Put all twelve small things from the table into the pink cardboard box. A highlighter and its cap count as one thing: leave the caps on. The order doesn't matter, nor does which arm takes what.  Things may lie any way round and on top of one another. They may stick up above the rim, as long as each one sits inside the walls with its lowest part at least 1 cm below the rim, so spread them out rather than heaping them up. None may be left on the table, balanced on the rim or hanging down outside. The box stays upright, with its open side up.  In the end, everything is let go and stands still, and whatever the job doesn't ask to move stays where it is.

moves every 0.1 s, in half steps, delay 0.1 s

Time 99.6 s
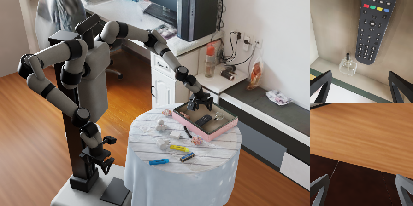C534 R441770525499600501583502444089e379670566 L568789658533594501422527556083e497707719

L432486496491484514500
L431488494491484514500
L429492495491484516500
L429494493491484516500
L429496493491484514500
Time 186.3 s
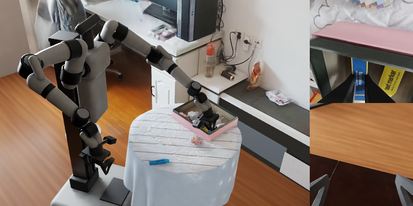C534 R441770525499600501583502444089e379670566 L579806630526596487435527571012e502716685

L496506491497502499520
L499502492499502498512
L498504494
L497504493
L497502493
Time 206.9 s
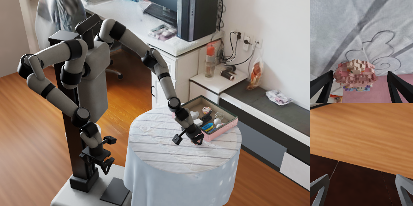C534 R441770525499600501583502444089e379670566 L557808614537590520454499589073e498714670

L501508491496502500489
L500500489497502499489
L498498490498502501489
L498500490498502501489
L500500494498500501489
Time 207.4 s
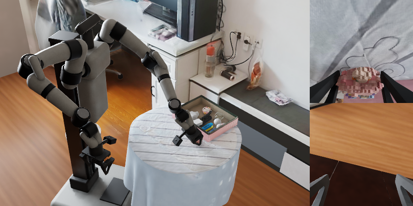C534 R441770525499600501583502444089e379670566 L557809614538591520454500589055e498715669

L500498494498500501489
L500498494498500501494
L500500494498502501494
L500480494498502501494
L498462494498502501505
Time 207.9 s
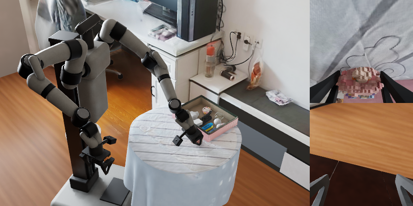C534 R441770525499600501583502444089e379670566 L557809614538591519454500589055e498714670

L502428493
L507410502
L513418506
L511436506
L504470505
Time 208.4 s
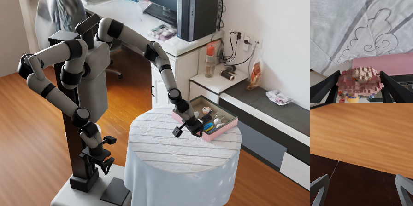C534 R441770525499600501583502444089e379670566 L557792612538591518456501590055e500705674

L501490504
hold
hold
hold
hold
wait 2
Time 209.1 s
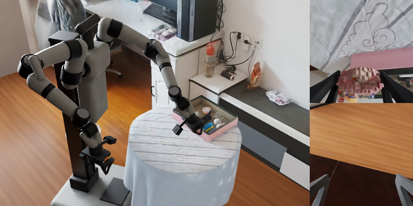C534 R441770525499600501583502444089e379670566 L557791613538591518456501590055e500703676

L504492516499492498500
L506486532499486498500
L510484554497474499500
L513482568497464497500
L514488574497462497500
L510490571497462497500
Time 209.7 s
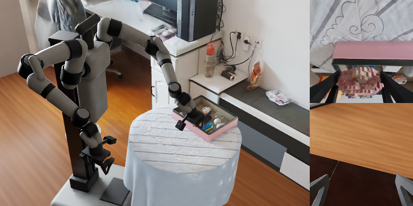C534 R441770525499600501583502444089e379670566 L559787625534591524436504577055e501701682

L510494571497462497500
L510494569497462497500
L510496569497460499500
L510500569497462499500
L509502567495462498500
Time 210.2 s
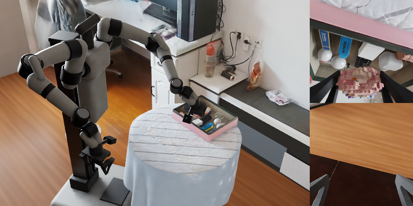C534 R441770525499600501583502444089e379670566 L562786642527591532414508550055e502700689

L508506570495462498500
L508508570495460498500
L509508567495460498500
L509510567495462498500
L511512568497462497500
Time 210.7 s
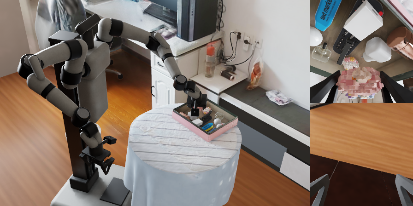C534 R441770525499600501583502444089e379670566 L563787659516592536402511517055e502701695

L511516573497460497500
L510518571497462497500
L510522569497462497500
L510526569497460497500
L508534565497460497500
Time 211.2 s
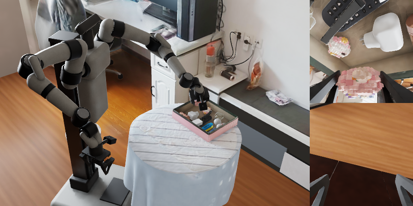C534 R441770525499600501583502444089e379670566 L566790676506593537403513482055e502706698

L505540562497462497500
L499530537497478499500
L496536519498488501500
L502540512497490499500
L502542512499490498500
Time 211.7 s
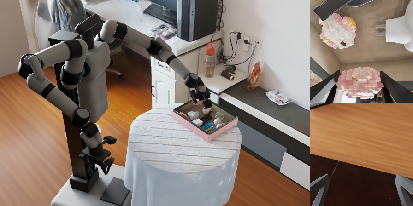C534 R441770525499600501583502444089e379670566 L568796685500594535408514462055e502711699

L498532505
L500526494
L503522492
L502522495
L500522496
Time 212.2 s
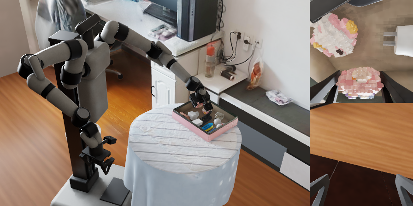C534 R441770525499600501583502444089e379670566 L567803687498594535410514458055e502716697

L502518495
L504512494
L502514495
L503516497
L503518497
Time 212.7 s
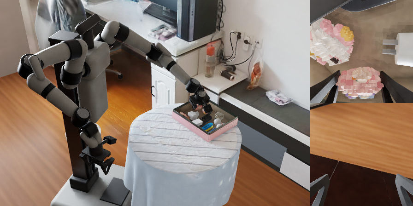C534 R441770525499600501583502444089e379670566 L567806687498594535410514458055e502718696

L502512495
L502506493500502500514
L503504492500502500511
L503504492500502500507
L502502493
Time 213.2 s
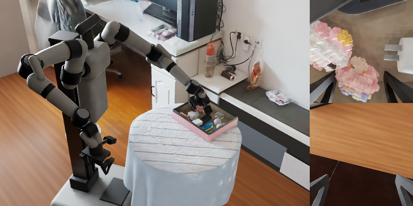C534 R441770525499600501583502444089e379670566 L567808688498593536410514458065e502719695

L502502495
L503502497
L502502495
L502502495
L502502495
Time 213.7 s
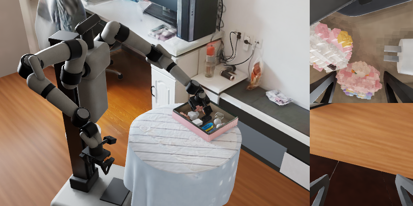C534 R441770525499600501583502444089e379670566 L567808687498593536410514458065e502719695

L502502495
L503502497
L501502497
L502502495
L503502497
L502502495
L502502495
L502502495
L502502495
L503502497
L503488490
L503474486
L502448478
L501432476
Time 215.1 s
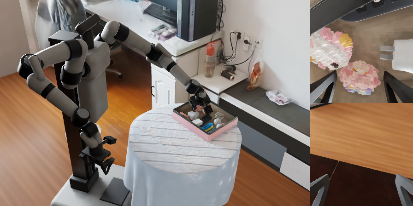C534 R441770525499600501583502444089e379670566 L567803684499594535409514460065e502715695

L497420480499500498507
L489414483499500498507
L482414486499498498510
L479414489499498498507
L474422489500500500510
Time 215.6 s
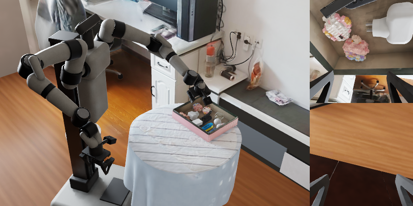C534 R441770525499600501583502444089e379670566 L564785679500594535409514460076e502704699

L473430491500500500507
L479458495500498500510
L486482497500498500507
L487500499
L484502498
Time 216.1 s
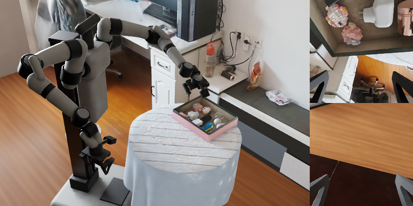C534 R441770525499600501583502444089e379670566 L559774677500594535409515460089e501695701

L486500497e499488498
L487502501e499488496
hold
L506494500
hold
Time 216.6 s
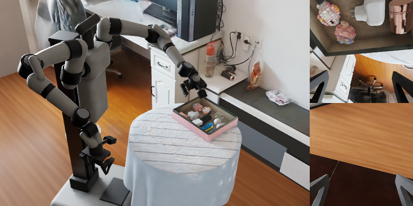C534 R441770525499600501583502444089e379670566 L556774676498594534409513460089e501694701

hold
hold
hold
hold
hold
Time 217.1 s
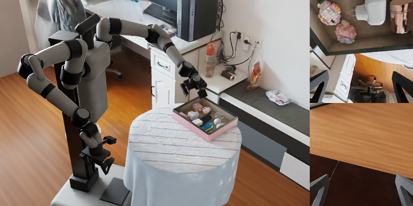C534 R441770525499600501583502444089e379670566 L556774676498594535410513459089e501694701

hold
hold
hold
hold
hold
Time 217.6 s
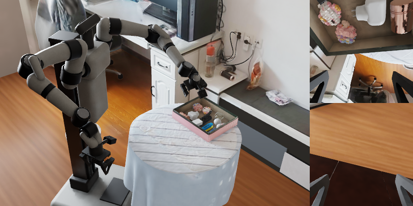C534 R441770525499600501583502444089e379670566 L556774676499594535410514459089e501694701

hold
hold
hold
hold
hold
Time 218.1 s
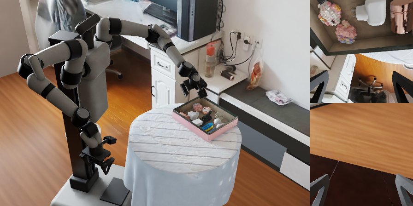C534 R441770525499600501583502444089e379670566 L556774676499594535410514459089e501694701

done
